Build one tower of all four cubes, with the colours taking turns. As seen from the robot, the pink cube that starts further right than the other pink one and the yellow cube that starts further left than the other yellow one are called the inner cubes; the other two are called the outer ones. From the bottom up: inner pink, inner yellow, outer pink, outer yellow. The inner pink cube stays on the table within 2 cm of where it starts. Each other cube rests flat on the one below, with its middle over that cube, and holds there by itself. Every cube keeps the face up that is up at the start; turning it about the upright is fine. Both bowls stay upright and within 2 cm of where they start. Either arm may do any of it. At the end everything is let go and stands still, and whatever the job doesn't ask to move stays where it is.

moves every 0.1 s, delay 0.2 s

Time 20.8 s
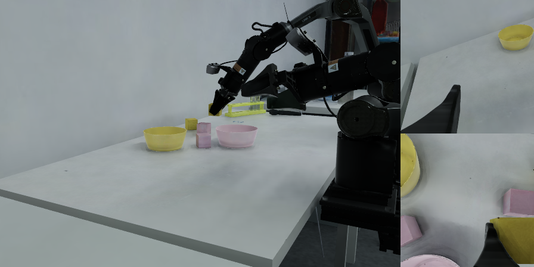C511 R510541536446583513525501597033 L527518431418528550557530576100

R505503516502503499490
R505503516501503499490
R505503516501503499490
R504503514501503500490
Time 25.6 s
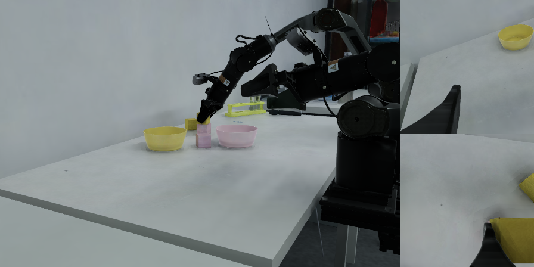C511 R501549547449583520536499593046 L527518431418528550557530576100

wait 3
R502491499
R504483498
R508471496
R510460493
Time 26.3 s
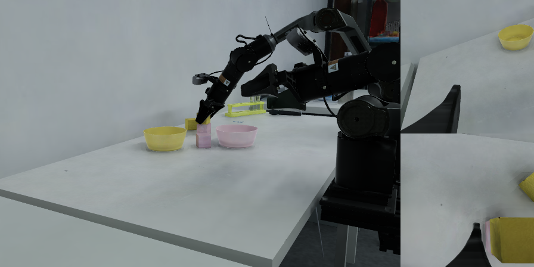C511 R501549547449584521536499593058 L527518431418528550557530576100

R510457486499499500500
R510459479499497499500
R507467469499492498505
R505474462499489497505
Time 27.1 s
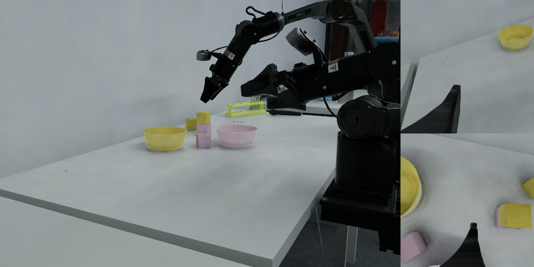C511 R504531535450585514526499597064 L527518431418528550557530576100

R502512455499481493500
R502518455500480493500
R503520459500482493500
R503518465500485494500
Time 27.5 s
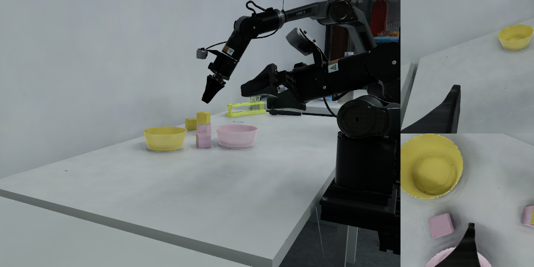C511 R504531522453588503506500600068 L527518431418528550557530576100

R503515471500488496500
R503510480500492497500
R503508484500494498500
R502508485499495498500
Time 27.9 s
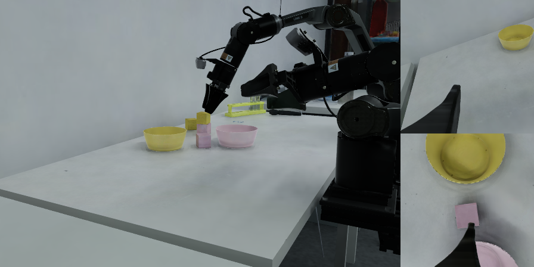C511 R504537512458591496490500600068 L527518431418528550557530576100

R502508485499496498500
R502507485499496499500
R503507486500496499500
R502506486500496499500
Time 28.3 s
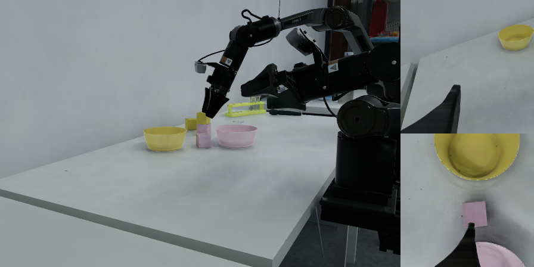C511 R505539510460591495486500599068 L527518431418528550557530576100

R502507486499496499500
R502507488499497499500
R501504490
R500501492
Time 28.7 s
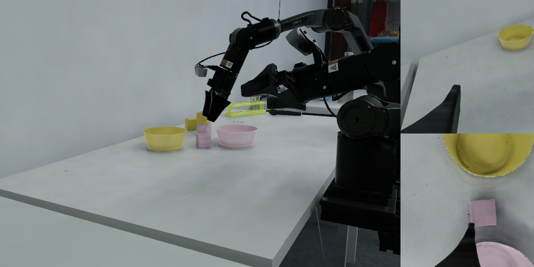C511 R505541507461592494484499599068 L527518431418528550557530576100

R500500493
R500500493
R500500493
R499500495
R499500496
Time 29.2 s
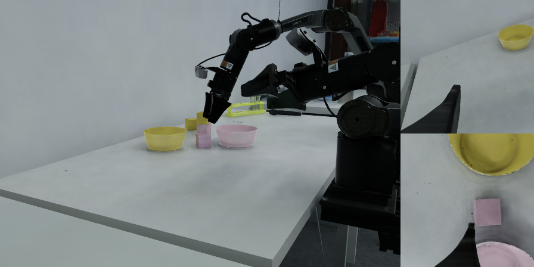C511 R506542506462592494483500599068 L527518431418528550557530576100

R499499498
hold
hold
hold
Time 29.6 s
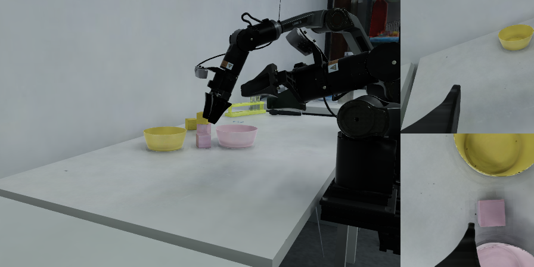C511 R506542505462592493482500598068 L527518431418528550557530576100

hold
R497508498500499500500
R495516495500498500500
R493524493500497500500
R493526494500497500500
R494521495
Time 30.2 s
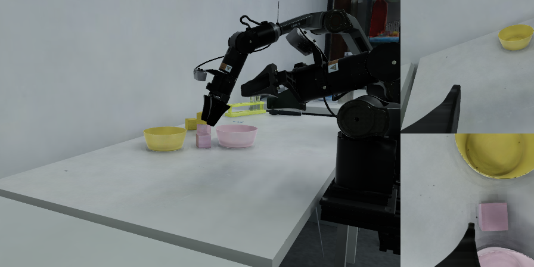C511 R504545504461592492481500598068 L527518431418528550557530576100

R495516497
R496513498500499500500
R497511498
R497510499
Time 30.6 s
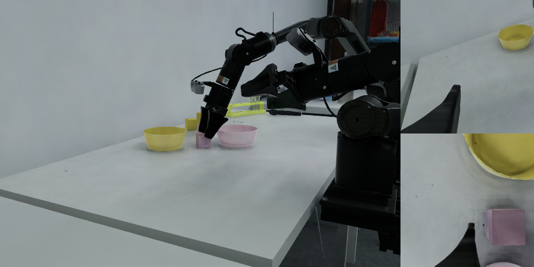C511 R503552503462592491478500598068 L527518431418528550557530576100

R498507499
R498506499
R499507499
R498508500
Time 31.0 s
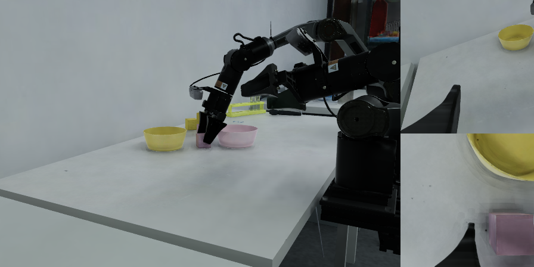C511 R502555502462592491478500598068 L527518431418528550557530576100

R499508500
R500506500
R500503500
hold
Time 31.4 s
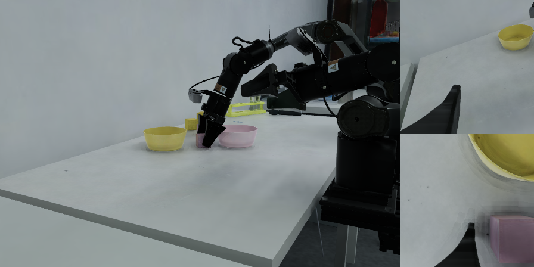C511 R501557502462592491478500597068 L527518431418528550557530576100

hold
R501501500500500500460
R501501501500500500460
R501501501500500500460
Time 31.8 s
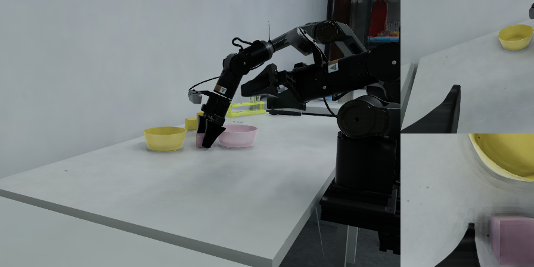C511 R501558502462592491478500597061 L527518431418528550557530576100

R501501501501500500465
R502502500501500499468
R502501500500500499468
R502501501500500499468
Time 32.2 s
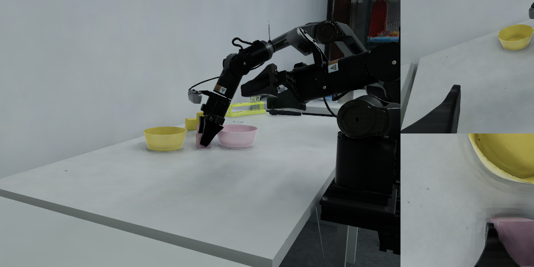C511 R501558502461592491478500597032 L527518431418528550557530576100

R502495503
R502488505
R503476511501503499490
R502465517500506500490
R501458526500510501490
R499456533500514502490
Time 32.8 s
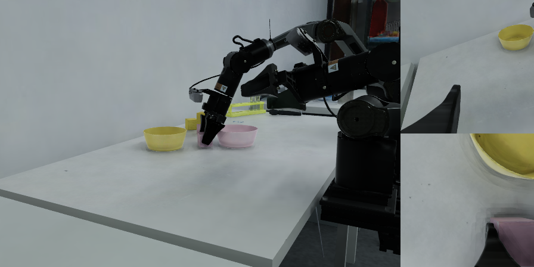C511 R502555502463592491478500598032 L527518431418528550557530576100

R499459538500517502490
R499463541501518501490
R500466544501519501490
R501469545501520501490
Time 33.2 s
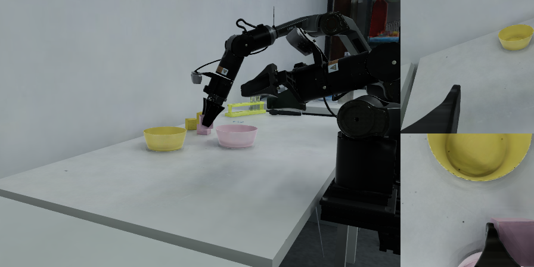C511 R503544511462592496492501600032 L527518431418528550557530576100

R502473547501520501490
R502477549501520502490
R501482535501514502490
R501487533501512502490
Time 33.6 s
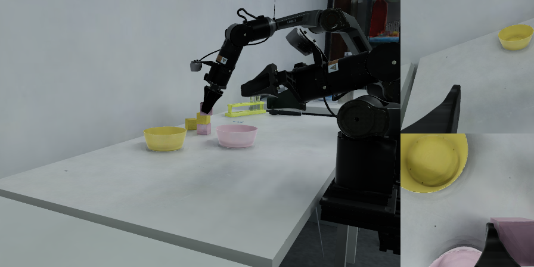C511 R503538524462593505512500599032 L527518431418528550557530576100

R502491531501511501490
R503493532500511500490
R503494526501508500490
R503496522501506500490
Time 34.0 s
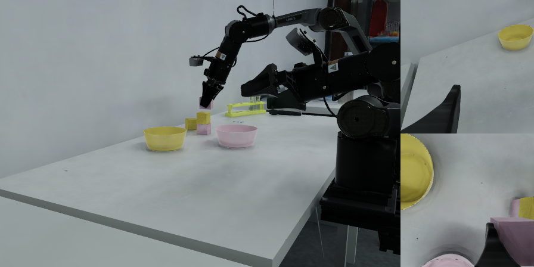C511 R503535533462592509524500597032 L527518431418528550557530576100

R503496519501505500490
R503497519501505500490
R502497518501505501490
R502497517501504501490
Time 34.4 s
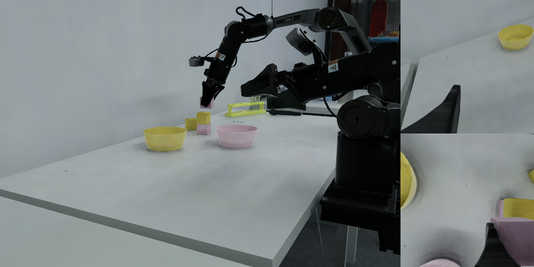C511 R504536538463592512530500595032 L527518431418528550557530576100

R501496516501504501490
R500495516501503502490
R499495515501503502490
R499494512501503502490
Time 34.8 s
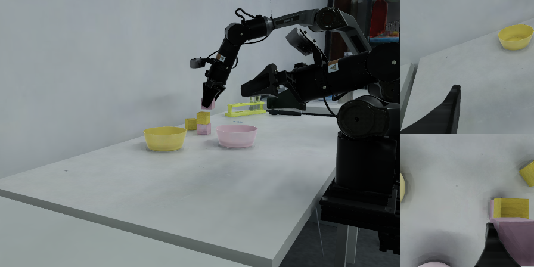C511 R505537542465593513533500594032 L527518431418528550557530576100

R499494509
R499494507
R499494507
R499494507
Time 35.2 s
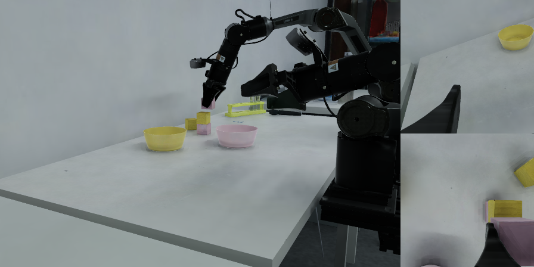C511 R505537543465593514535500594032 L527518431418528550557530576100

R499493507
R499494506
R499496503
R499498501
hold
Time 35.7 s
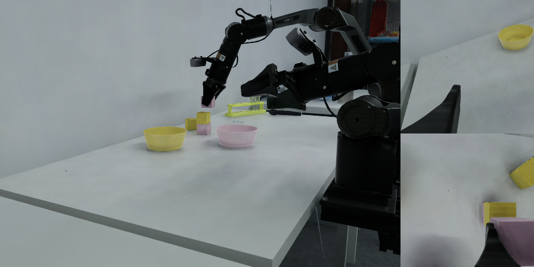C511 R505536545464592515536499593032 L527518431418528550557530576100

hold
R494501502
R490502503
R487504504500501500490
R493507503
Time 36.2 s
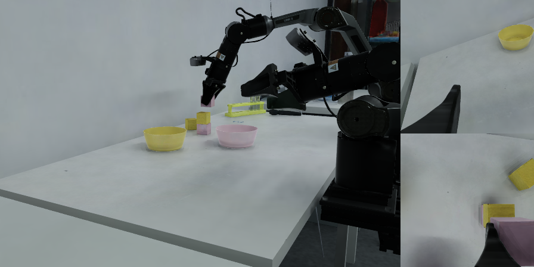C511 R504535545462591515536500593032 L527518431418528550557530576100

R498511502500501497490
R500513501500501497490
R499514501
R499512501
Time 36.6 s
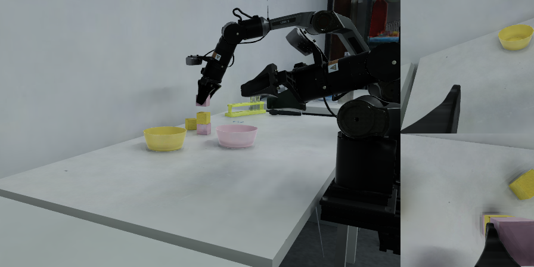C511 R501535546461591515537500593032 L527518431418528550557530576100

R500512501
R499512501
R499510500
R501510500
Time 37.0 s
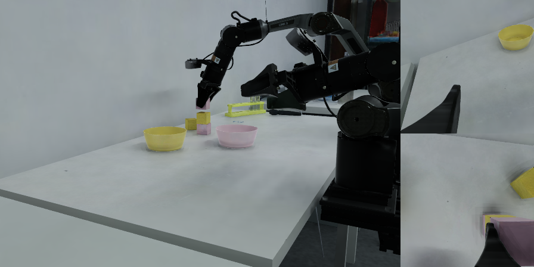C511 R501537546462591515537500593032 L527518431418528550557530576100

R502510500
R502510500
R501509500
R501509500
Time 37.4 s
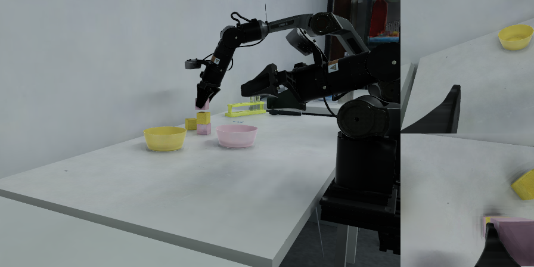C511 R500538546462591516538500593032 L527518431418528550557530576100

R501507500
R501504500
R501502500
hold
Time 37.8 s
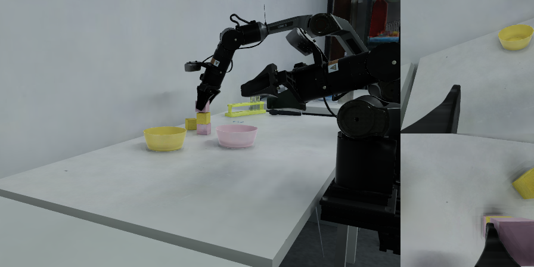C511 R500540546463592516538499593032 L527518431418528550557530576100

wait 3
R500500500500500500528
R500500500500500500528
R500500500500500500523
hold
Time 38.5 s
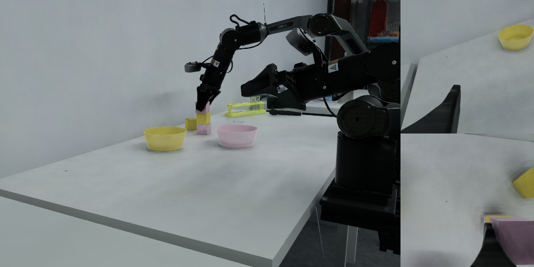C511 R501540546463592516538499593045 L527518431418528550557530576100

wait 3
R502491499
R504482499
R509471500
R513459502
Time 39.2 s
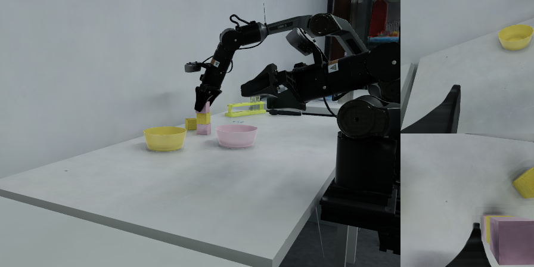C511 R501540547464592516538499593058 L527518431418528550557530576100

R519458508500494505500
R524463514501488507500
R522479520502483510500
R517490523502480512500
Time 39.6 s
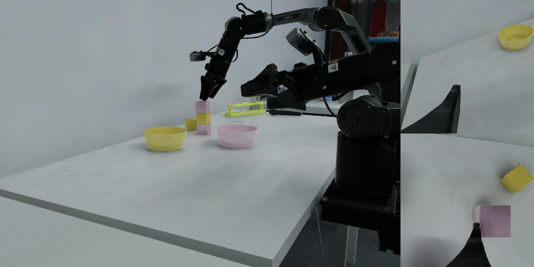C511 R506530548463591516535498594058 L527518431418528550557530576100

R502498521501479513500
R489502517501478514500
R479503511500478514500
R475504508500478514500
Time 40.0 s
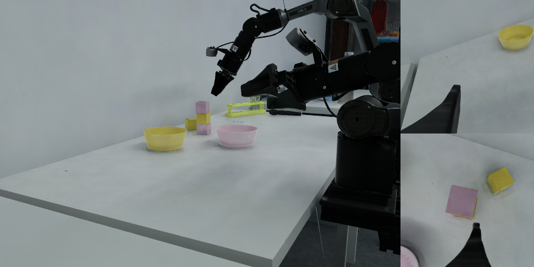C511 R511529557451587508515500599058 L527518431418528550557530576100

R474509506499479514500
R474512507499479513500
R475513509498480513500
R477510511498482513500
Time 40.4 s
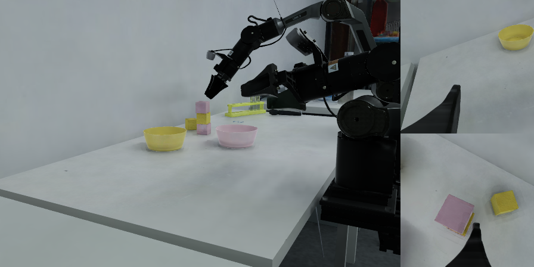C511 R505532560440580493491501600058 L527518431418528550557530576100

R482505508498486511500
R487503506498488508500
R490502504497491506500
R492502503497492505500
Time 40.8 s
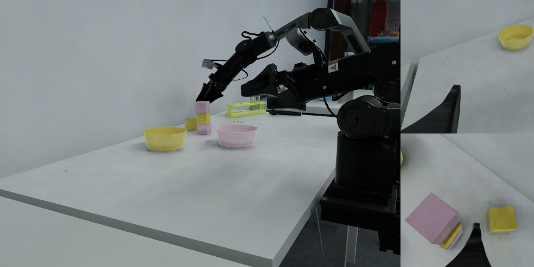C511 R499538565434572481473501596058 L527518431418528550557530576100

R494501502497493505500
R494500501498494504500
R494499501498494504500
R494499502498495504500
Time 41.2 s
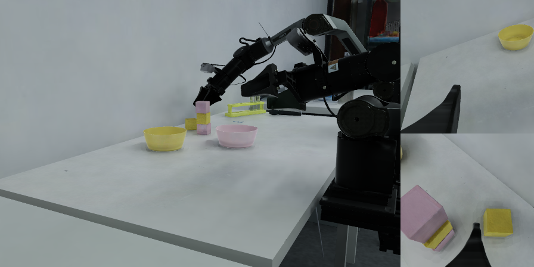C511 R497541567432570475467501594058 L527518431418528550557530576100

R495498502498495504500
R495496500498497504500
R496494498498498503500
R496493496498498503500
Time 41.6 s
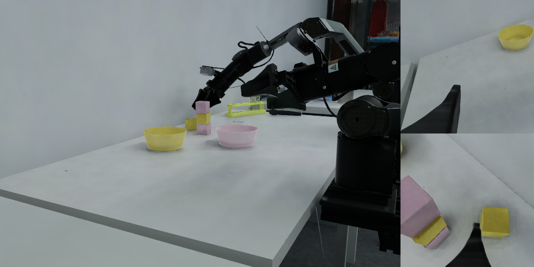C511 R497543569432568472463501593058 L527518431418528550557530576100

R496493496498498502500
R496493496498498502500
R497493497
R498495497
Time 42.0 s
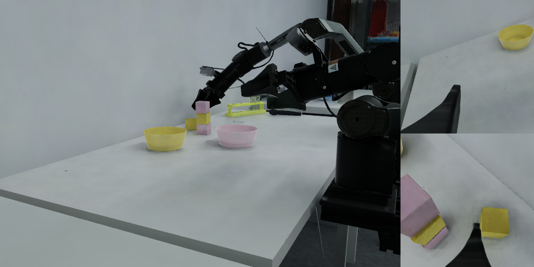C511 R496543569432567471462501592058 L527518431418528550557530576100

R498497498
R499498499
hold
hold
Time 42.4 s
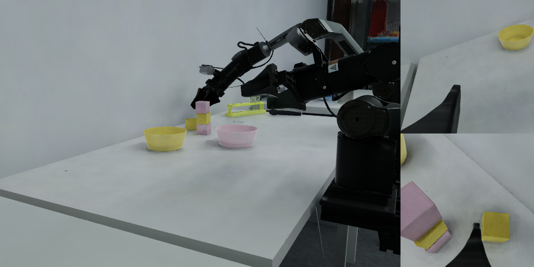C511 R496542568431566470461502592058 L527518431418528550557530576100

hold
R504506502
R507511503
R509518503500498500500
R509522502
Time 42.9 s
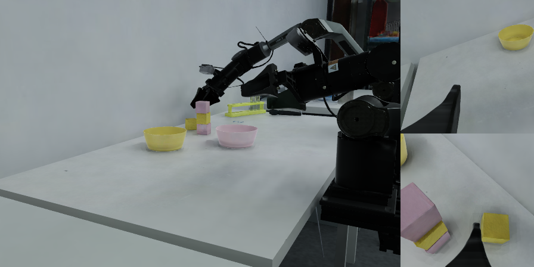C511 R496542568431565469460501592058 L527518431418528550557530576100

R503523500
R498523497500499498500
R493521495
R489518494
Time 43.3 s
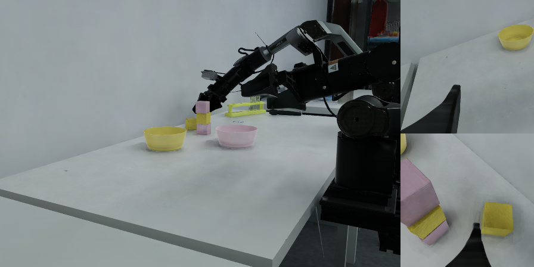C511 R497547569431565468459501591058 L527518431418528550557530576100

R491510495
R490508494
R490507495
R490507496
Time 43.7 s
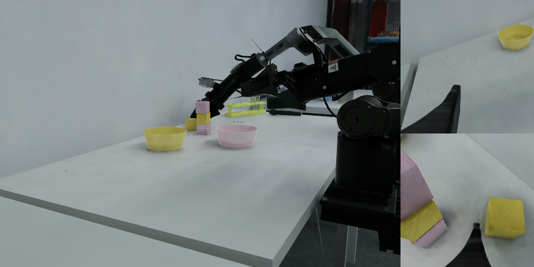C511 R495553568433566467458502591058 L527518431418528550557530576100

R493506497
R494506498
R494506497
R493506497
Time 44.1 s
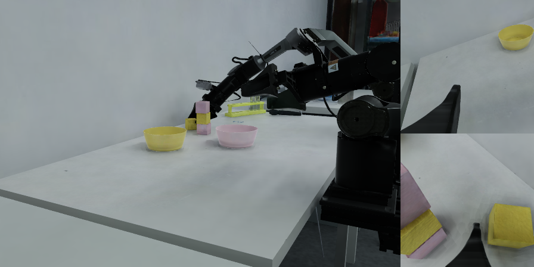C511 R493555566432566467457502590058 L527518431418528550557530576100

R492507496
R494505497
R496503498
R498502499
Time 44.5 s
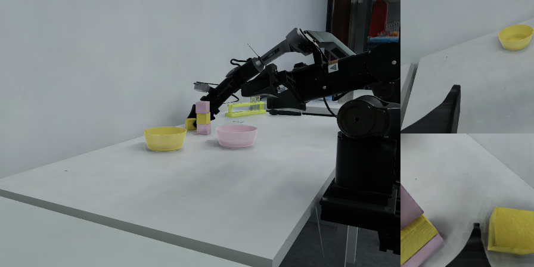C511 R491556566432566467458502591058 L527518431418528550557530576100

hold
hold
hold
hold
hold
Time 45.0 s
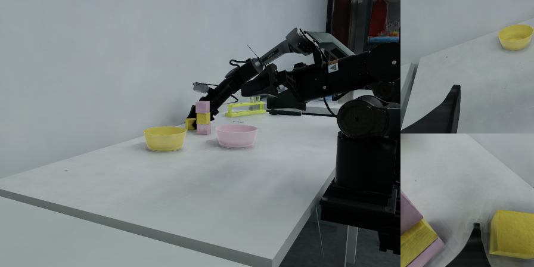C511 R491557566432566467458502591058 L527518431418528550557530576100

hold
hold
hold
hold
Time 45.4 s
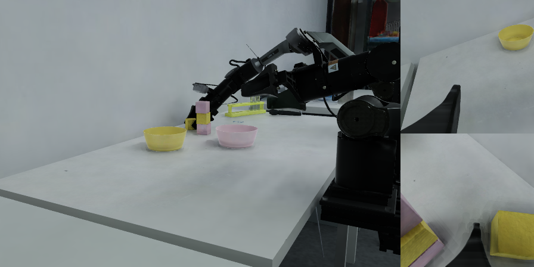C511 R491557565432566468458502591058 L527518431418528550557530576100

R500499500500500500460
R500500500500500500460
R500500500500500500460
R500499500500500500465
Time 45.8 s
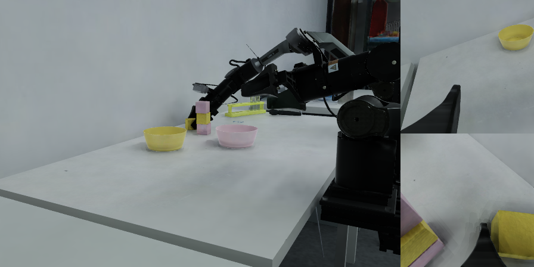C511 R491557565432566468458502591040 L527518431418528550557530576100

R500499500500500500465
R500500500500500500465
R500493500
R500487499
R501474498
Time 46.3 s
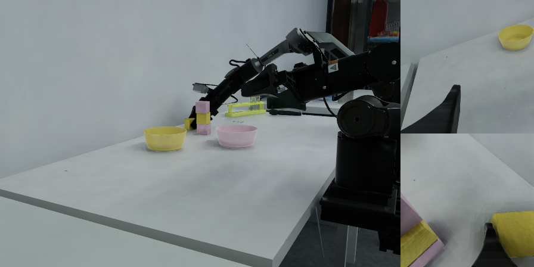C511 R491557565432566468458502591035 L527518431418528550557530576100

R502462497
R502452495499503502490
R503449493499507502490
R506452491499513501490
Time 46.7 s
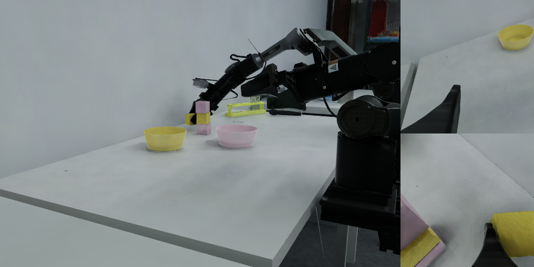C511 R491551566432567469460501592035 L527518431418528550557530576100

R509458489499518500490
R512464488500521499490
R514467487500523500490
R516471485500524500490
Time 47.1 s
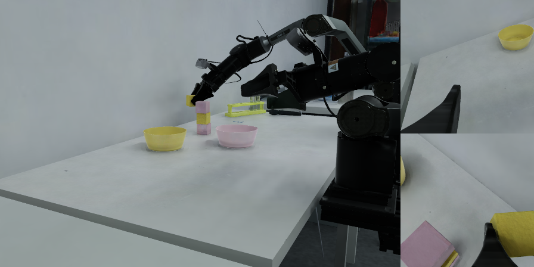C511 R492535563428566478473502596035 L527518431418528550557530576100

R518475484500524500490
R518482484500522500490
R515488488501517501490
R514492489501514501490
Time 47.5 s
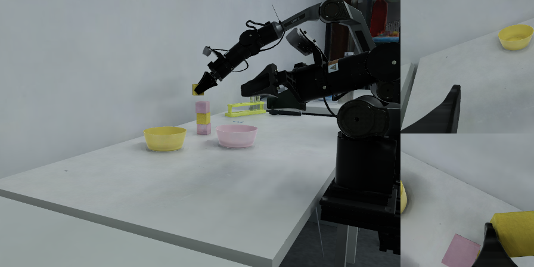C511 R497527557426567498498502600035 L527518431418528550557530576100

R512493492501512501490
R515494487500514502490
R517496484500515502490
R519500483500515501490
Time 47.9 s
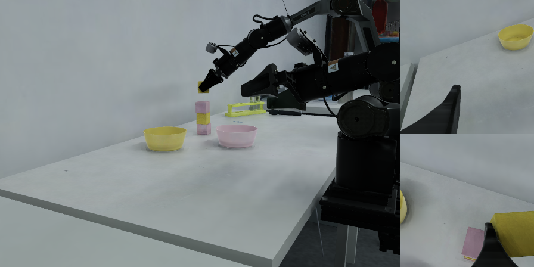C511 R501524553427567511515500599035 L527518431418528550557530576100

R514500490501510500490
R513501494501508500490
R512502496501507500490
R513503495501507499490
